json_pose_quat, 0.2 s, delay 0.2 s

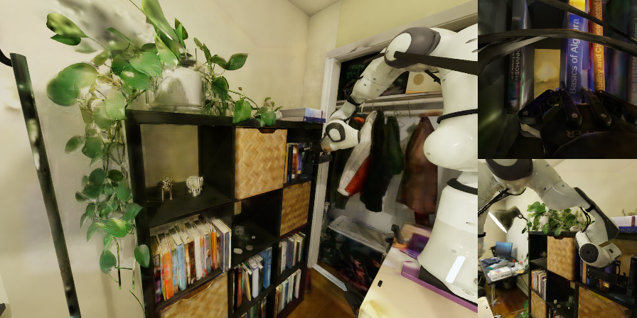R 665 -289 -189, 94 3 -33, -3 100 1, 26. Camera 66 683 -46, 77 -61 -19, -61 -79 2
{"arm": {"position": [0.665, -0.289, -0.189], "rotation": [0.577, -0.011, 0.816, 0.011], "gripper": 0.026}}

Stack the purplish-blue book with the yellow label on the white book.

{"arm": {"position": [0.654, -0.285, -0.177], "rotation": [0.542, -0.016, 0.840, 0.012], "gripper": 0.000}}
